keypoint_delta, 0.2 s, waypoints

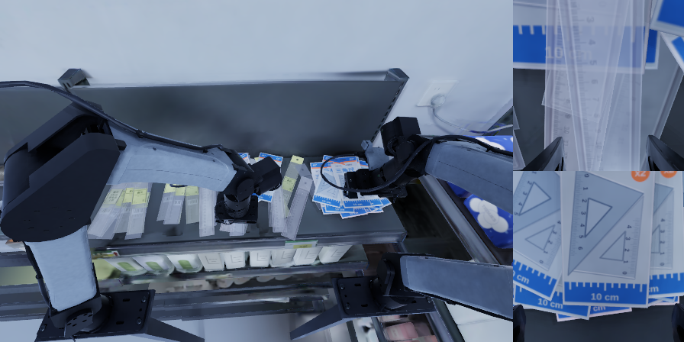R 306 491 346, -2 95 32, 100 0 6, 94. L -40 555 296, -6 98 19, 100 6 0, 54. Camera 573, 2 77 64, 100 -3 0

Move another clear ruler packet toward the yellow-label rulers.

R500500500496500500505501500 L499508499493499501507501499
